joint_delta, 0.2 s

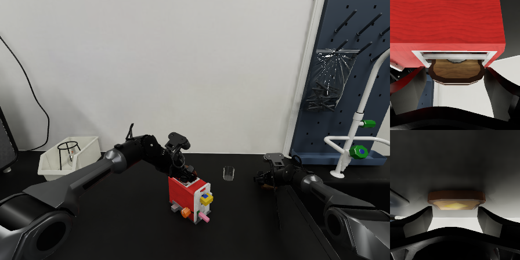R joints -4 148 -120 18 21 -22, 665 -331 20, 76 5 -65, -6 100 0, 75. L joints -23 132 -122 -20 46 29, 537 18 144, 53 -53 -67, 70 71 -1, 76. Camera -1 -16 531, 92 0 -39, 0 -100 0

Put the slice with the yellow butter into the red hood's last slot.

R500500500500500500496 L500500500500500500499
